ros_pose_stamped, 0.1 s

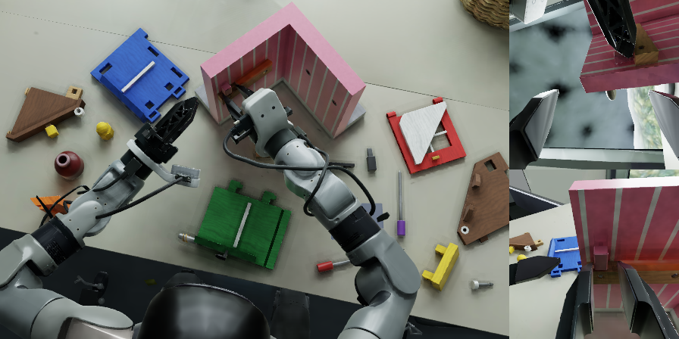R 391 67 145, 63 74 -22, 76 -65 -1, 20. L 353 118 169, 84 -52 15, 26 14 -96, 82. Camera 77 -32 936, 25 5 -97, 20 -98 0
right_pose: {position: {x: 0.3906, y: 0.0669, z: 0.1455}, orientation: {x: -0.711, y: -0.325, z: -0.563, w: 0.266}}
right_gripper: {position: 0.0199}
left_pose: {position: {x: 0.3526, y: 0.1178, z: 0.1688}, orientation: {x: -0.242, y: 0.606, z: -0.609, w: 0.451}}
left_gripper: {position: 0.0818}

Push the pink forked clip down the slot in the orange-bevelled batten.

right_pose: {position: {x: 0.3791, y: 0.0553, z: 0.1524}, orientation: {x: -0.707, y: -0.322, z: -0.569, w: 0.270}}
right_gripper: {position: 0.0201}
left_pose: {position: {x: 0.3526, y: 0.1178, z: 0.1689}, orientation: {x: -0.242, y: 0.606, z: -0.609, w: 0.451}}
left_gripper: {position: 0.0828}
